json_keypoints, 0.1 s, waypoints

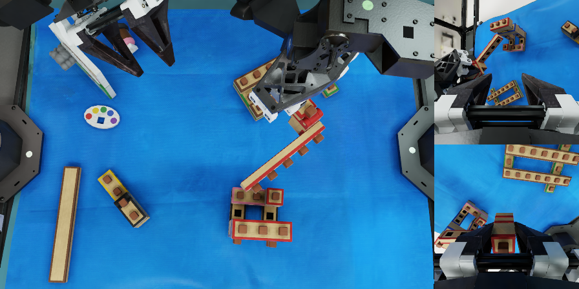R 43 -107 236, 1 -1 -100, 61 -79 2, 31. L 53 99 324, -60 -46 -65, -1 82 -57, 51. Camera -163 15 770, 23 -1 -97, 0 -100 1
{"right": {"points": [41.2, -106.1, 355.9, 27.4, -87.1, 235.5, 58.3, -127.3, 236.3]}, "left": {"points": [125.0, 154.6, 402.4, 52.3, 128.2, 303.9, 53.1, 69.8, 344.8]}}

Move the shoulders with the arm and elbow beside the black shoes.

{"right": {"points": [65.2, -88.9, 316.7, 62.3, -80.6, 196.6, 74.0, -96.8, 196.8]}, "left": {"points": [124.7, 154.2, 402.3, 52.0, 128.5, 303.7, 52.9, 69.5, 344.4]}}
